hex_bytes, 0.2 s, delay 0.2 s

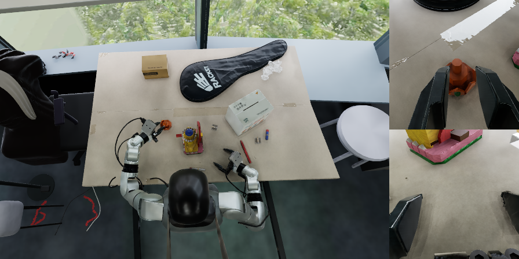R 121 1021 219, -77 33 54, 61 12 78, 82. L -168 971 363, 59 42 69, 75 3 -66, 25. Camera 1039, 0 94 33, 100 0 0

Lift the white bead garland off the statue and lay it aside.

8008008008008008000007FF809803800800800AF9
